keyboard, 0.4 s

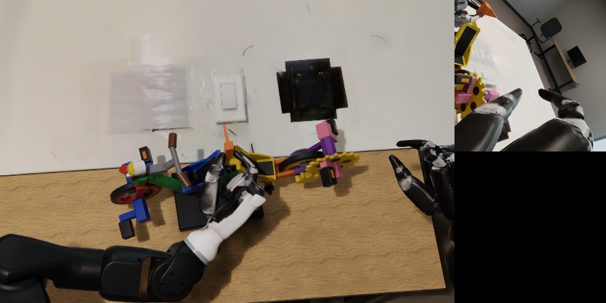R 252 792 301, -76 16 64, 28 -80 53, 18, tips 15 90 168, 13 127 188, 6 91 124, -8 97 116, -31 110 118. L 3 872 326, -16 -20 97, 99 0 16, 13, tips -11 102 161, -12 141 168, -3 110 116, 11 112 111, 35 114 109. Camera 1118, 0 94 35, 100 0 0

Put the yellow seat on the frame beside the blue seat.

R> z5 L> f7 x13
